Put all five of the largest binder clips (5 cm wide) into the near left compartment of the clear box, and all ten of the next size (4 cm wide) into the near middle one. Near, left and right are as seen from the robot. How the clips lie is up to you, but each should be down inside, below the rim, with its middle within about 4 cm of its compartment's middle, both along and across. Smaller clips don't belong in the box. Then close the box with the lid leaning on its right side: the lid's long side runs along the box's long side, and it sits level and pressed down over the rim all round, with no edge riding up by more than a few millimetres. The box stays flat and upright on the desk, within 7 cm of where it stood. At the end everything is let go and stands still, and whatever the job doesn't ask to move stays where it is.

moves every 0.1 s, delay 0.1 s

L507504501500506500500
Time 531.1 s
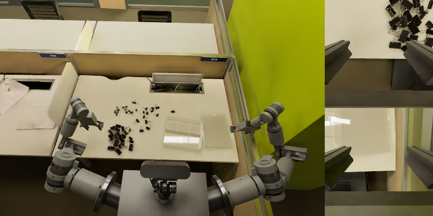C557 R627794390497597524600505492075e670765345 L387806401501600504600499497075e358775362

R503499501 L512508502499512500500
R503499501 L525515504499522501500e493492503
R502499500 L536520506499531501500e495490506
R502499500 L541523506499536501500
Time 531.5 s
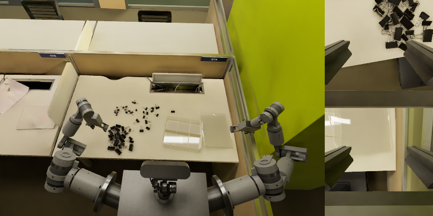C557 R627794390497597524600505492075e670765345 L398812403501600503593500464075e359774363

R502500501 L543524507499537501500
L539522506499532501500
L533518505499527501500
L522512504499519501500
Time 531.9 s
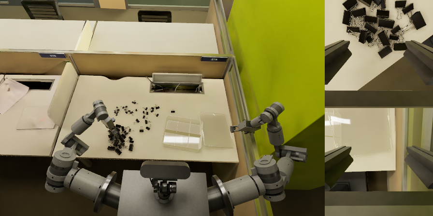C557 R627794390497597524600505492075e670765345 L417821404501600500563500423075e364772367

L512508503500511501500
L505504501500505500500
hold
L497500500
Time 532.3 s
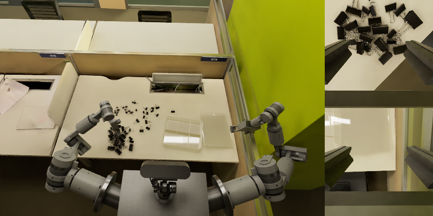C557 R627794390497597524600505492075e670765345 L421823405501600500555500417075e367772369

L497500500
L498500501
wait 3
L502509503500499500494
L504518505500498500494
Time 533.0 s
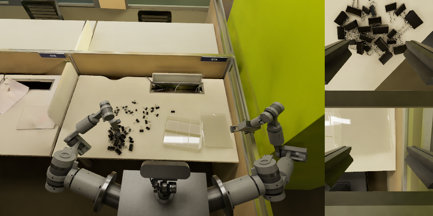C557 R627794390497597524600505491075e670765345 L421824406501600500556500417074e367773368

L507529508500496500487
L509538512500495500491
L510539512500496500487
L510538511500496500492
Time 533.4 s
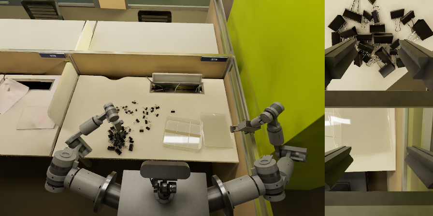C557 R627794390497597524600505491075e670765345 L424839411501600500561500421058e369776366

L507529508500497500492
L505519505500498500500
L502509502
L500502500
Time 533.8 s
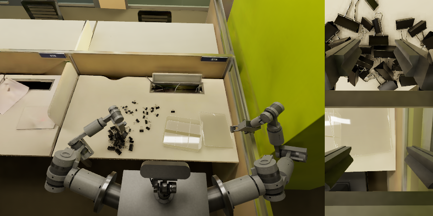C557 R627794390497597524600505491075e670765345 L427848413501600500564500423050e372778365

hold
hold
L501507500499499500500
L502514500
L501518499
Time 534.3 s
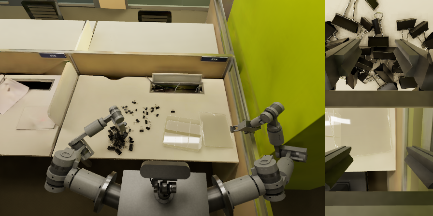C557 R627794390497597524600505491075e670765345 L427850413501600500564499423050e373779364

L500520499
L500518500
L500515500
L500508500500500500479
